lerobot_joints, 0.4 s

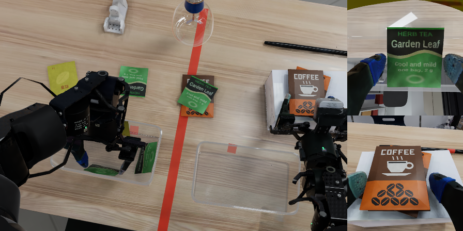R joints 14 33 -33 50 41 5 18, 396 -245 97, 93 13 -34, 13 -99 -1, 76. L joints -43 -20 71 48 -71 24 89, 193 139 41, -54 0 -84, -1 -100 1, 69. Camera 53 -32 911, 30 6 -95, 18 -98 0
{"right_j1.pos": 13.8, "right_j2.pos": 33.3, "right_j3.pos": -32.9, "right_j4.pos": 50.4, "right_j5.pos": 40.9, "right_j6.pos": 5.4, "right_j7.pos": 18.0, "right_grip.pos": 81, "left_j1.pos": -43.0, "left_j2.pos": -20.3, "left_j3.pos": 71.4, "left_j4.pos": 48.0, "left_j5.pos": -70.6, "left_j6.pos": 24.3, "left_j7.pos": 88.5, "left_grip.pos": 73}

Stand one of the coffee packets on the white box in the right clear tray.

{"right_j1.pos": 12.7, "right_j2.pos": 34.5, "right_j3.pos": -32.4, "right_j4.pos": 53.8, "right_j5.pos": 41.3, "right_j6.pos": 4.0, "right_j7.pos": 16.0, "right_grip.pos": 70, "left_j1.pos": -43.9, "left_j2.pos": -21.8, "left_j3.pos": 71.8, "left_j4.pos": 51.3, "left_j5.pos": -70.7, "left_j6.pos": 25.6, "left_j7.pos": 89.2, "left_grip.pos": 83}
